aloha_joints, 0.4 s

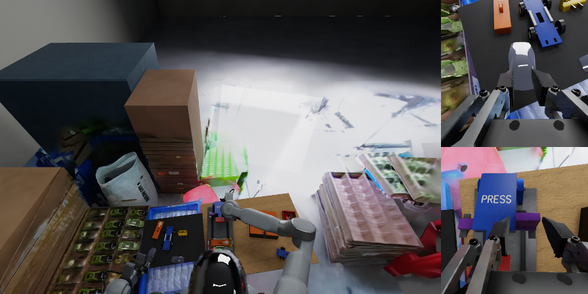R joints 6 61 -56 93 127 -20 70, 565 -42 215, 45 3 -89, 3 -100 -2, 46. L joints 137 -38 -63 -120 -45 12 4, 285 414 169, 68 -13 -72, -24 -97 -5, 25. Camera -68 -8 1436, 71 1 -71, 1 -100 0
[2.385, -0.663, -1.100, -2.102, -0.792, 0.207, 0.066, 0.26, 0.101, 1.069, -0.984, 1.627, 2.209, -0.352, 1.214, 0.46]

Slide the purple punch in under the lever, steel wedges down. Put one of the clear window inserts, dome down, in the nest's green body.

[2.419, -0.622, -1.122, -2.332, -0.508, 0.304, -0.185, 0.14, 0.131, 0.945, -0.995, 1.804, 2.164, -0.371, 1.142, 0.47]
